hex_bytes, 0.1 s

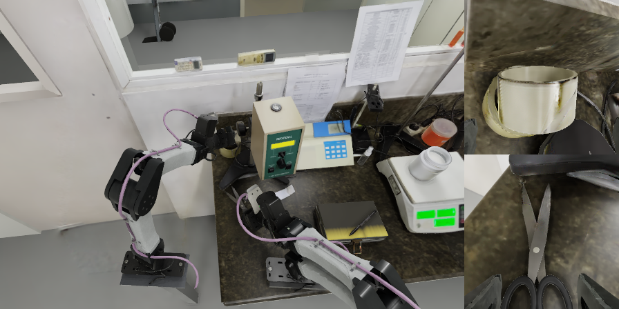R 55 851 362, -41 68 61, 82 -1 57, 49. L -47 784 625, 35 61 71, 89 -45 -6, 89. Camera 927, -1 82 57, 100 1 0

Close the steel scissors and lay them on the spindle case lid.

8008008008078097F972380080080080080080001B
